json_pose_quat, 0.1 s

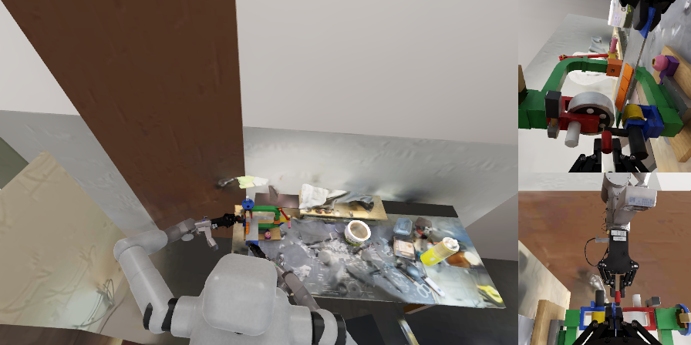R 361 27 123, 64 76 -1, 0 1 100, 2. L 484 93 139, 33 -94 -2, -15 -3 -99, 12. Camera -102 -39 1193, 65 4 -76, 8 -100 2
{"right": {"position": [0.361, 0.027, 0.123], "rotation": [0.242, 0.242, 0.668, 0.660], "gripper": 0.002}, "left": {"position": [0.484, 0.093, 0.139], "rotation": [0.065, -0.174, 0.692, -0.697], "gripper": 0.012}}

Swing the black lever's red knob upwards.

{"right": {"gripper": 0.000}, "left": {"position": [0.490, 0.093, 0.139], "rotation": [0.064, -0.173, 0.693, -0.696], "gripper": 0.009}}
